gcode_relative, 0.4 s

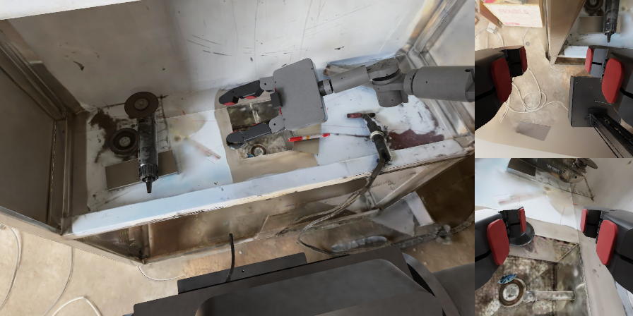R 574 -39 48, 17 85 -49, 94 1 33, 106. L 263 491 342, 33 -5 -94, -1 -100 5, 106. Camera 70 44 840, 42 -9 -90, -21 -98 0

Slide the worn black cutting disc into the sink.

T1 G91 G1 X11.5 Y-20.2 Z6.1 A-0.2 B-0.1 C-1.1 S105.8
